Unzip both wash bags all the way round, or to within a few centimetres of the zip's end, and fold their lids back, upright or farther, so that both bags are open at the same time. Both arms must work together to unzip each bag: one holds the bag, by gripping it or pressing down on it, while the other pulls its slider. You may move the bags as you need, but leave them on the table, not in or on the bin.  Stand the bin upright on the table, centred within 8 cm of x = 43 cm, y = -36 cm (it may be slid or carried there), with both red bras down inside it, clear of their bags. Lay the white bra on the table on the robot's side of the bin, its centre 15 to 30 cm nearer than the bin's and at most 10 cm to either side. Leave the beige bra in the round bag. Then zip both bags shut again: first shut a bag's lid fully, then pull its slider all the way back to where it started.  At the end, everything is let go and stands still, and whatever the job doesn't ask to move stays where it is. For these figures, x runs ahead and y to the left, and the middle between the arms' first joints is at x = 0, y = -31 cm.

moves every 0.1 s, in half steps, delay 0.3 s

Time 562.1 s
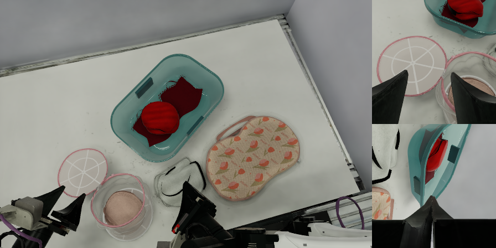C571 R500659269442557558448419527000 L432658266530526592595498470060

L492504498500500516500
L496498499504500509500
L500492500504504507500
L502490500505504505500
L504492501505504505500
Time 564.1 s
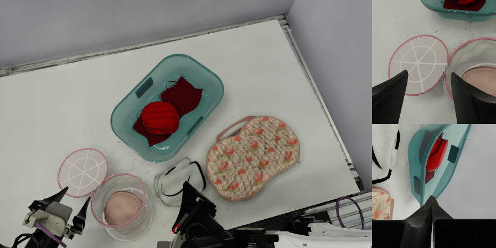C571 R500659269442557558448419527000 L434658264528532591591523464060

L483506494477490461492
L473508491465482433494
L475522485454480412500
L483530479451480399500
L492524475455480392500
L498518475460478389500
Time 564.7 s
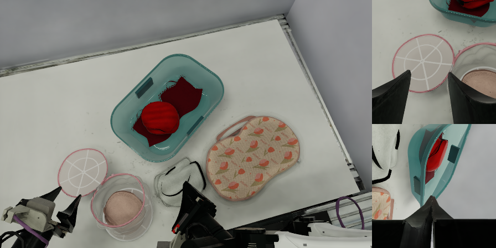C571 R500659269442557558448419527000 L429656265526533591595507470053

L500512475465478386500
L502506478469476385500
L499504479472476383500
L499500479479474381500
L497496481483472382500
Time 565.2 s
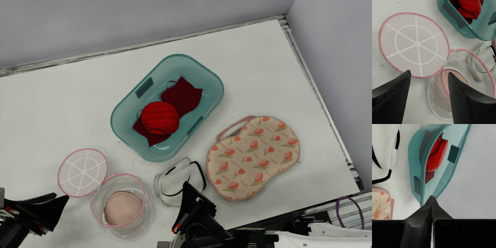C571 R500659269442557558448419527000 L421661263531538587584447493053

L498494483487472379500
L500496485492472378500
L502510486494478393500
L500522485498482409500
L499534489501490438500
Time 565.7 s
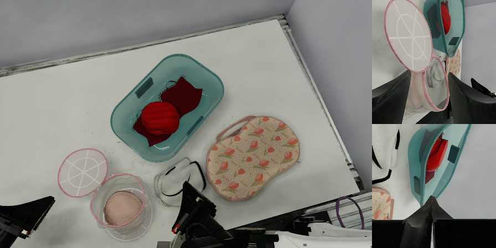C571 R500659269442557558448419527000 L415662261534530589542410513053

L502548490502496459500
L508548492504500474500
L513544491504500483500
L522528503505500489500
L530518518504500491500
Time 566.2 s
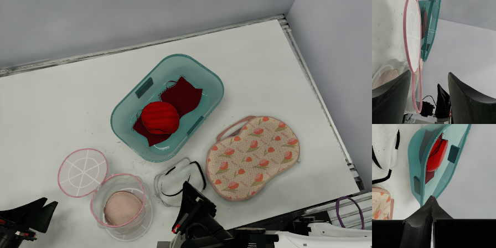C571 R500659269442557558448419527000 L412668260533517593497402519053

L534510536504502491500
L530502551504502493500
L518500558
L517506562500494494500
L519504563499492496500
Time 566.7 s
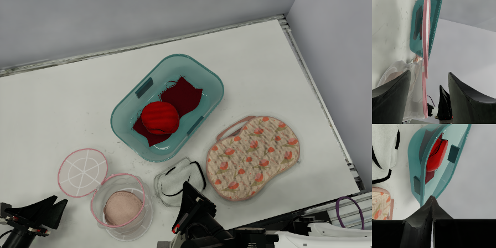C571 R500659269442557558448419527000 L415675262535514593492402518053

L514502559500488498500
L511494552503490503500
L509492546505492505500
L504478532513500516500
L498468522519506523500
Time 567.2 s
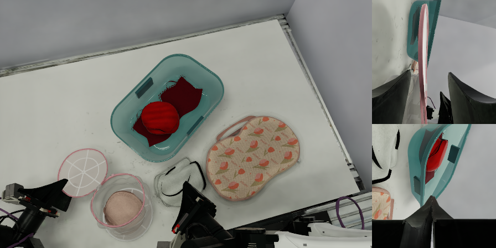C571 R500659269442557558448419527000 L420677274539512591492402517053

L499466512521512530500
L507464504524518535500
L517462498523526539500
L522468493521528538500
L527474490517530537500
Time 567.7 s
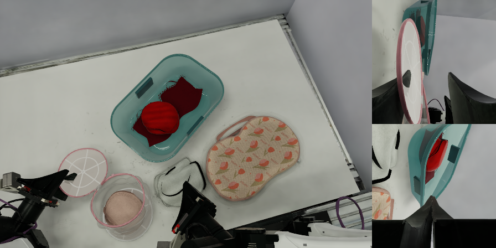C571 R500659269442557558448419527000 L420672279540508591503400507053

L528482488513532536500
L530486487509532537500
L533490486505532536500
L538496479501532535500
L544504472498534532500
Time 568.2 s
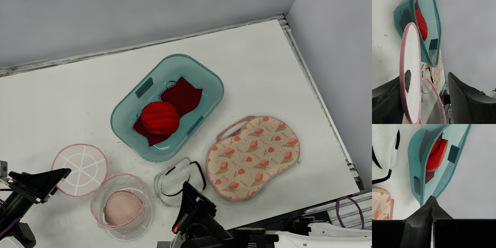C571 R500659269442557558448419527000 L421664280553506584531406487053

L548506467495536534500
L553498462496538538500
L556492457495540544500
L559492455494540548500
L555500452489534545500
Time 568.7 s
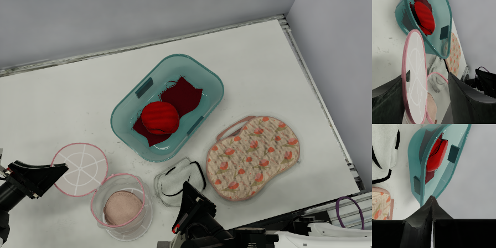C571 R500659269442557558448419527000 L422660282563515577549416476053

L552506449486530538500
L539518450484518521500
L527516457485510511500
L519508468488506505500
L517504473491504502500
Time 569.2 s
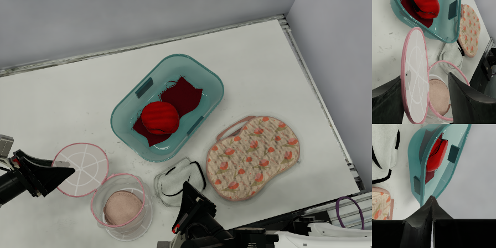C571 R500659269442557558448419527000 L428657281570531565564433462053

L516500479492504500500
L515498481492502498500
L515498483494502499500
L509496488
L506500491
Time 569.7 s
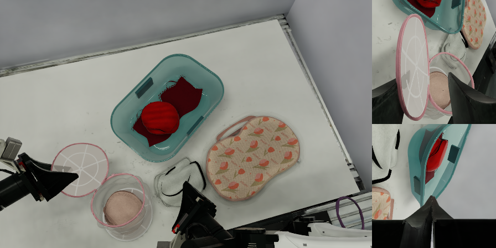C571 R500659269442557558448419527000 L429658278570536562566435463053

L503504495
L500504498
L500504500
hold
hold
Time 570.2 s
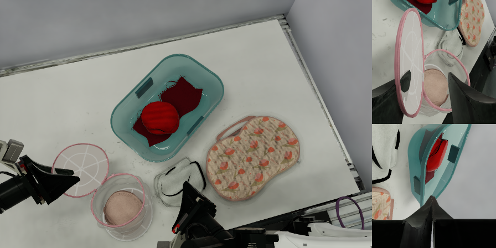C571 R500659269442557558448419527000 L431657276571537560565434463053

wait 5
L500504498
hold
hold
L500504498
hold
hold
hold
hold
L504498499500502515500
L509494496500506531500
L514488493503512554500
L517476490509518570500
L513468489513522580500
L504464491514526582500
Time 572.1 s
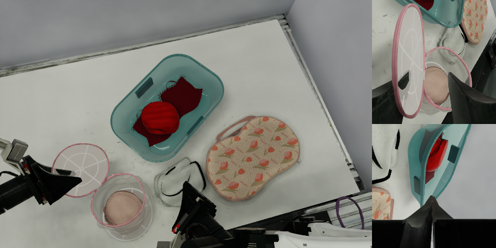C571 R500659269442557558448419527000 L432659275570541558568436463053

L501468494507522584500
L501470494501518587500
L504470491503514587500
L501466488508508589500
L496464483524502585500
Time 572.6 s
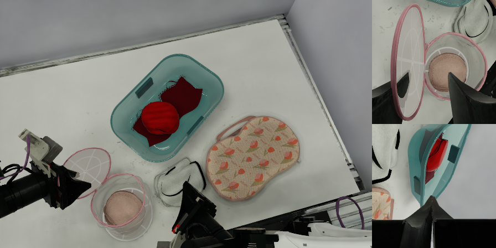C571 R500659269442557558448419527000 L439656273557567548580470448053

L495460480539496580500
L496464474543492567507
L501476471542488554507
L502488478534484537508
L505498481529482526500
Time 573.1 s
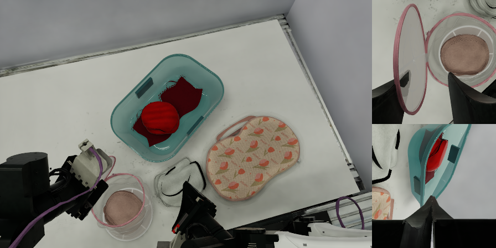C571 R500659269442557558448419527000 L446653267527584547574513434053

L506502483521480514500
L508502484519480505500
L510500486518480501500
L510502484517480498500
L511494482517482496500
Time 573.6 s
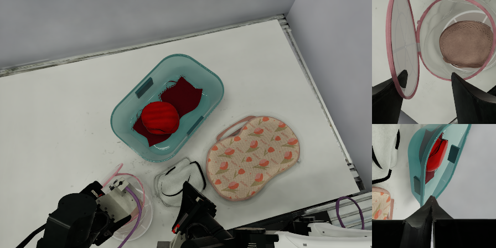C571 R500659269442557558448419527000 L451656257512583555566535434062

L507488479516482496500
L505482472516484496500
L502480468513484497500
L498484467511484497500
L495484470509482498500
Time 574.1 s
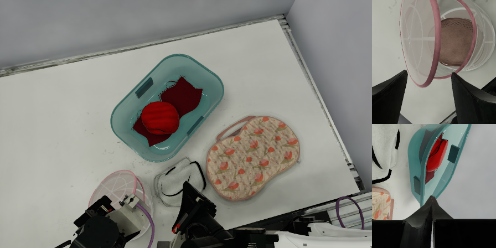C571 R500659269442557558448419527000 L455659251510581558567538436062

L489486485509482498500
L488484497511482499500
L488482507511484497500
L491480512513486497500
L493480513511488497500
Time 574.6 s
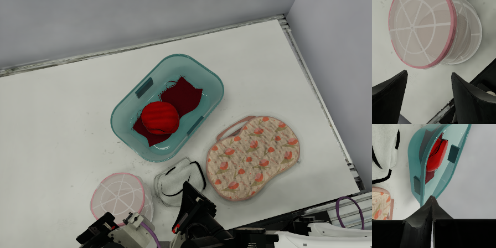C571 R500659269442557558448419527000 L457659244510581558567538436062

L495480513514490495500
L497482512511492497500
L500484508509494496500
L502488507505498497500
L505490505
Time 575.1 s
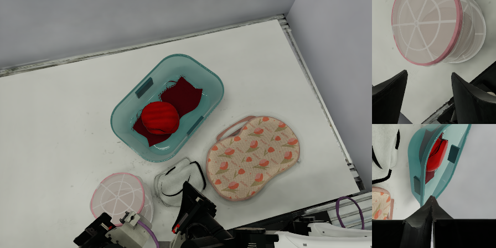C571 R500659269442557558448419527000 L456658244506580560570539440062

L505492505
L505492505
L505496503
L506498501
hold
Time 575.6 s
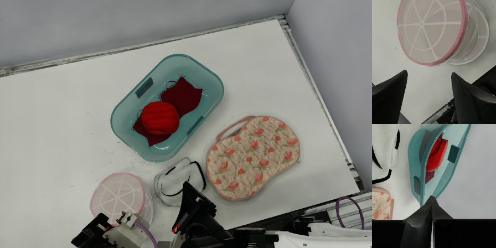C571 R500659269442557558448419527000 L455657244506578562571541442062

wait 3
L497500518492482492500
L493498535484464483500
L488494557471440474500
L491496566466428464500
L497504567461422459518
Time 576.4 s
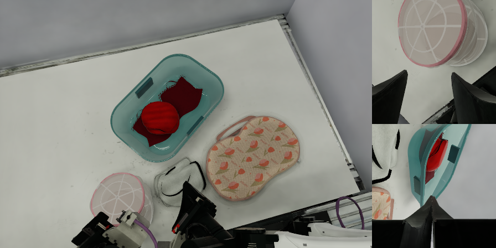C571 R500659269442557558448419527000 L455656246505578562574539445062

L499514562460420455518
L498520555460416453513
L497528551456414454500
L499536543456418456500
L501536535457422458500
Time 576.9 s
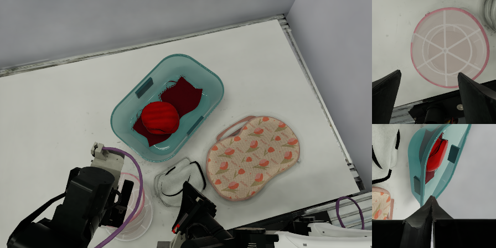C571 R500659269442557558448419527000 L451655263494589546597516482079

L506530518464436464500
L506520508471446470500
L508510492478464480500
L508504484483478485500
L508502477488488491500
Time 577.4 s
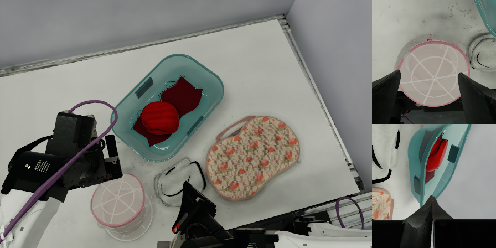C571 R500659269442557558448419527000 L449661277498597525596495527080

L506502477489492495500
L503502478489494495500
L502502478488494497500
L501502480490496498500
L500502485492498498500
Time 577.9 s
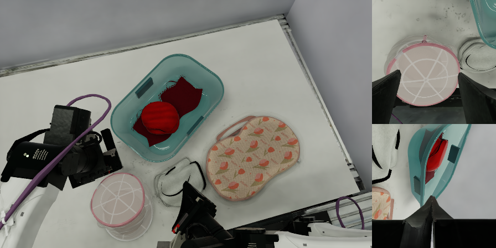C571 R500659269442557558448419527000 L450661278502598521593490537080

L500502492
hold
hold
hold
hold
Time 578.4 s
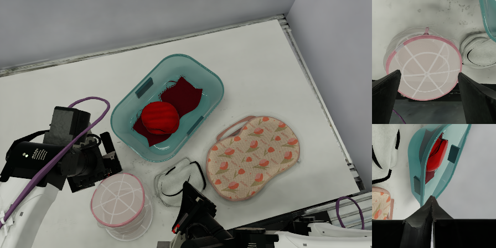C571 R500659269442557558448419527000 L450661275503599516591491539080

hold
L496516516486504498460
L493532527471508499460
L487554542452512496460
L484570539437518496486
L487566519441520495491
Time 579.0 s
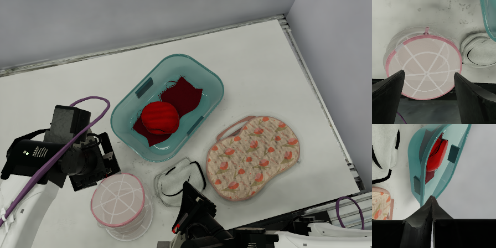C571 R500659269442557558448419527000 L450662276503599514591491540055

L490558499450518495500
L497542472466516495500
L501528465481512495500
L503520464488508497500
L504520462492506498500
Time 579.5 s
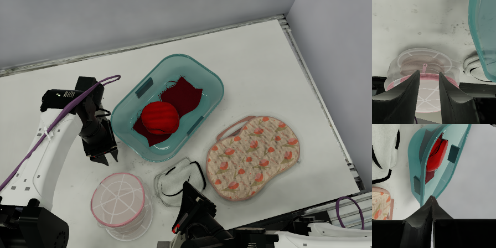C571 R500659269442557558448419527000 L448676287505599485593501537028

L504512468497506497500
L506504475500506498500
L507494481503506497488
L507486487505506497488
L505482487505506497491
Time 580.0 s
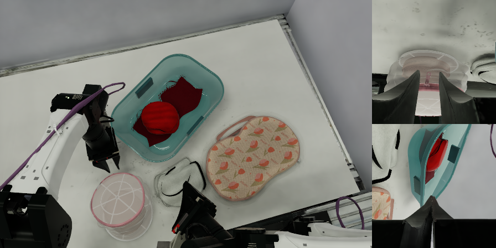C571 R500659269442557558448419527000 L447683283505597475594504535028

L505480487504506499500
L504480484502506499500
L504480484502506499500
L503480486
L502486490
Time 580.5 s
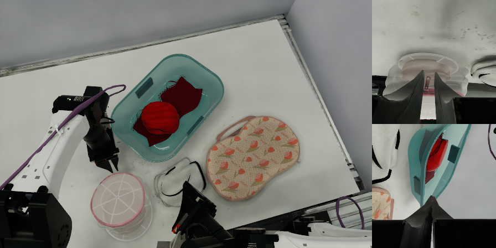C571 R500659269442557558448419527000 L448684283505597475594504535016

L504494493500502500484
L504502493496502499484
L501504494496502499491
L501504496496500499492
L501504496496500501492
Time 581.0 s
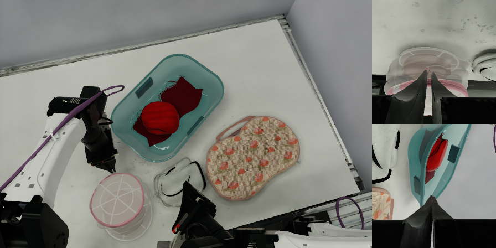C571 R500659269442557558448419527000 L448681282506597478594502533009

L501504496
L501504496
L499504496
L499504496
L499504498
L499504498
L499504498
L498504500
L498504500
hold
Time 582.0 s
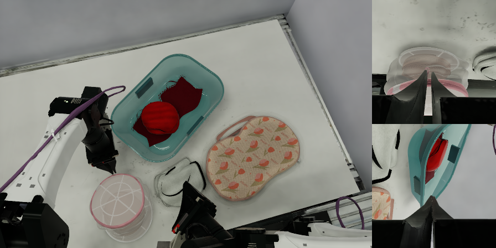C571 R500659269442557558448419527000 L448681281506597477595502532009

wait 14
L492496500502490500492
L482492497502482500492
L461494490502454500492
L438494482502430500492
R470498503507494489500 L424492473504410501492
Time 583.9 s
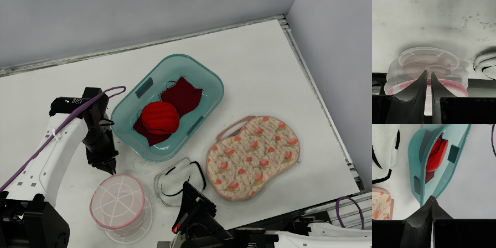C571 R500659269442557558448419527000 L448682281506597476594503533009

R441496506513488481500 L423490476510404502492
R401492510521480468500 L434486477513404505492
R375482512526474463500 L443486479515404506492
R365476511529470460500 L453488476515404506492
R366478509529468458500 L457488475515402506492
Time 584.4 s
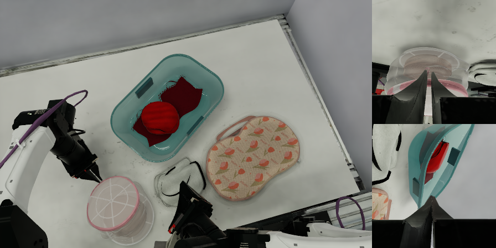C571 R497661269444559559441422522000 L436682274517595475571506570009

R370490506526470461500 L464490470513400505492
R373498503523476467500 L468490471513400507492
R385510500514484477500 L479490470511400505492
R392514495508490484500 L483492469511398505492
R417512495504494491500 L490492475511404505492
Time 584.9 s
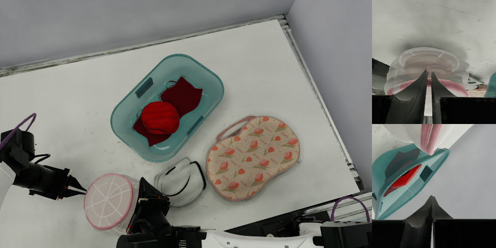C571 R470660271449561560424436500000 L427682264525596488521507598009

R434508493503496495500 L493492480509410504492
R464500495 L497494489509426504492
R481494495 L500494494508438502492
R493490496 L500496502508458500492
R493486496 L498496508508472500492
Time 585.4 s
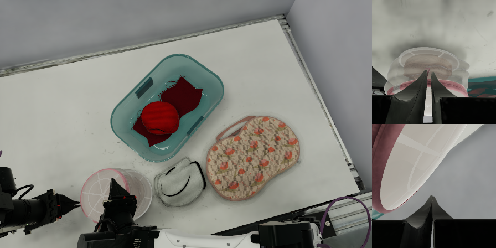C571 R452665271450563560419442493000 L425681255523597503466505594009

R493486496 L498496510508484500492
R492488498 L499496510510490501492
R496512499 L500496508510492501492
R500536500 L500496506510494501492
R502558500 L500498506508496500492
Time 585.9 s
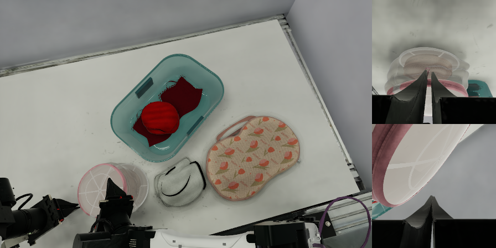C571 R451664271450563560419442493000 L425681254521597507448505585009

R502572500 L500498506506498500492
R509584498497500495500 L502502507
R514590495496500491500 L503502503
R530608489488498481500 L503502503
R549646479482494465500
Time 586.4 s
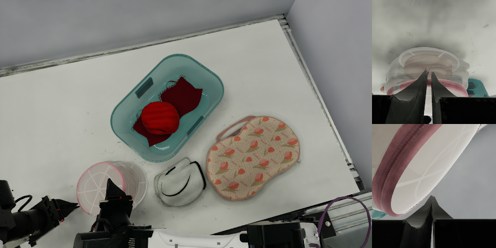C571 R450668271451563560418443492000 L424681255520597511445502583009

R573678471475492450500 L501508502
R596712465469492436500 L501514502
R620740458462490422500 L501518502
R645766450455490408500 L501520502
R642760452455490410500 L501514502
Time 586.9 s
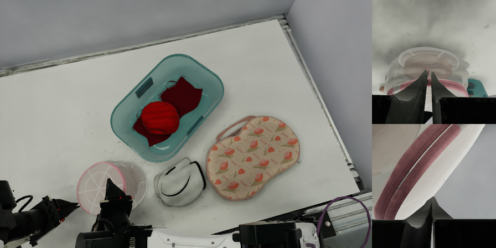C571 R449670271449560562420440492000 L424682255520597511444502583009

R642752452456492413500 L501508504
R642746452456492413500 L501504504
R642744452456492413500 L501502504
R642744452456492413500 L501502504
R642744452456492413500 L501502504
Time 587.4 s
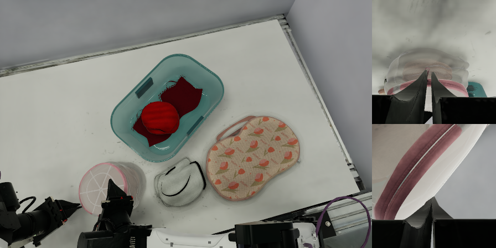C571 R449673271450561561419441492000 L425684254520597512444502583009

R642744452456492413500 L501502504
R642744452456492413500 L501502504
R642744452456492413500 L501502504
R642744452456492413500 L501502504
R642744452456492413500
R642744452456492413500
R642744452456492413500
R642744452456492413500 L495504511502510500492
R642744452456492413500 L491506520503518503492
R642744452456492413500 L485504535507530504492
R642744452456492413500 L483502543509540506492
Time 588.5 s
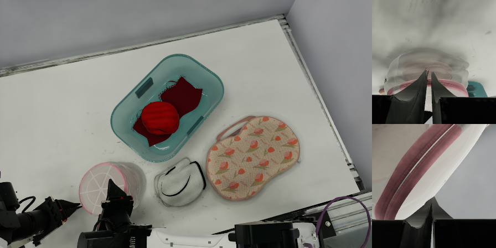C571 R449673271450561561419441492000 L425684255521597512445502583009

R642744452456492413500 L482500553512552509492
R642744452456492413500 L484498562518562511492
R642744452456492413500 L489496567521570514492
R642744452456492413500 L494494571523574514492
R642744452456492413500 L502492573523576514492
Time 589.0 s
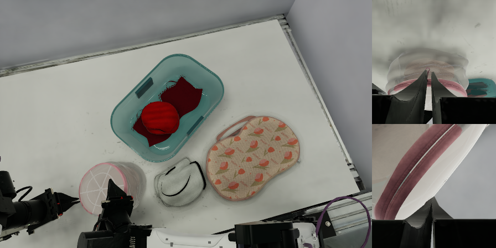C571 R449673271450561562419441492000 L422684259523597509463500593009

R642744452456492413500 L508490572526578513492
R642744452456492414500 L515488570524578512492
R640744451456492414500 L522488568524578512492
R640744451456492414500 L529486563524580512492
R640744451456492414500 L537486559522580510492
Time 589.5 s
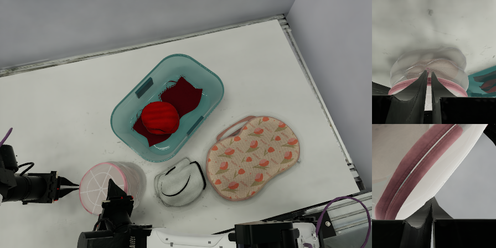C571 R449673271450561562419442492000 L421684269522597509502490600009

R640744451456492414500 L542484554522580510492
R640744451456492414500 L547484549520580509492
R640744451456492414500 L553484542518580509492
R640744451456492414500 L557484535516580508492
R640744451456492414500 L561484528516580508492
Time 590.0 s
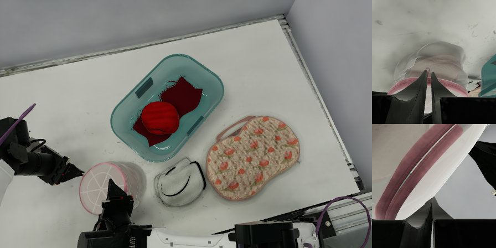C571 R449673271450561562419442492000 L424682280520597511548481586009

R640744451456492414500 L562484522515578508492
R640744451456492414500 L566484515514578510492
R640744451456492414500 L567486511514578510492
R640744451456492414500 L568486501512578509492
R640744451456492414500 L567488494510578509492
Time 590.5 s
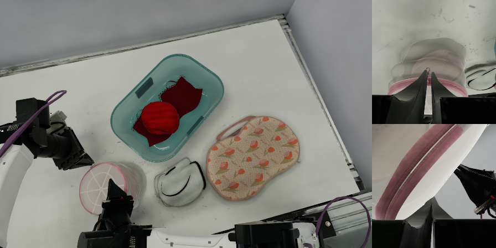C571 R449673271450561562419442492000 L432679288520597514585476547009

R640744451456492414500 L567488486510578509492
R640744451456492414500 L567490480510580511492
R640744451456492414500 L567492472512580511492
R640744451456492414500 L567492465511582513492
R640744451456492414500 L563494456511580513492
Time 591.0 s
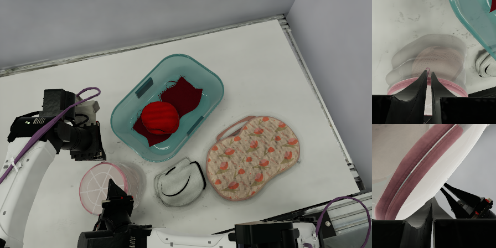C571 R449673271450561562419442492000 L443676291521597515598479502009

R640744451456492414500 L558496449509580513492
R640744451456490414500 L552498443509576513492
R640744451456490414500 L546500441509574513492
R640744451456492414500 L537502445508564510492
R640744451456492414500 L525504449504552509492
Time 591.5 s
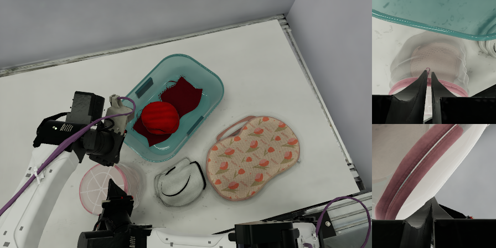C571 R449673271450561562419442492000 L454674288521597515588488455009

R640744451456492414500 L515506458500534508492
R640744451456492414500 L506508467496520507492
R640744451456492414500 L502508469495512505492
R640744451456492414500 L499508471495508505492
R640744451456492414500 L499508471493508504492
